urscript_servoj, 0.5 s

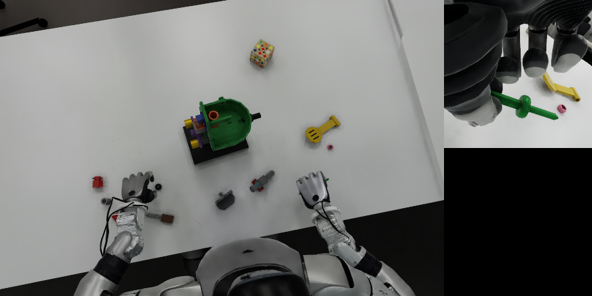R joints 46 -61 5 -54 -81 20 36, 176 -220 49, 10 -34 -93, -96 -27 0, 7, tips -6 -87 129, -8 -108 128, 2 -77 89, 16 -82 84, 33 -86 75. L joints 3 79 -29 -32 6 36 -8, 257 218 42, 0 -27 -96, 100 8 -2, 25, tips -5 77 133, -7 115 132, 3 80 84, 18 83 80, 32 84 73. Camera 136 38 864, 24 -4 -97, -17 -99 0
servoj([0.8094, -1.0634, 0.0832, -0.9425, -1.4070, 0.3438, 0.6237]) # right
rq_move(234) # right
set_thumb([-0.006, -0.087, 0.129]) # right
set_index([-0.008, -0.108, 0.128]) # right
set_middle([0.002, -0.077, 0.089]) # right
set_ring([0.016, -0.082, 0.084]) # right
set_little([0.033, -0.086, 0.075]) # right
servoj([0.0609, 1.3768, -0.5005, -0.5654, 0.1129, 0.6241, -0.1344]) # left
rq_move(183) # left
set_thumb([-0.005, 0.077, 0.133]) # left
set_index([-0.007, 0.115, 0.132]) # left
set_middle([0.003, 0.080, 0.084]) # left
set_ring([0.018, 0.083, 0.080]) # left
set_little([0.032, 0.084, 0.073]) # left

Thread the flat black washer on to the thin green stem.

rq_move(255) # right
set_index([-0.008, -0.108, 0.129]) # right
servoj([0.0232, 1.2522, -0.6238, -0.4727, 0.2171, 0.6274, -0.0946]) # left
rq_move(168) # left
set_thumb([-0.005, 0.078, 0.133]) # left
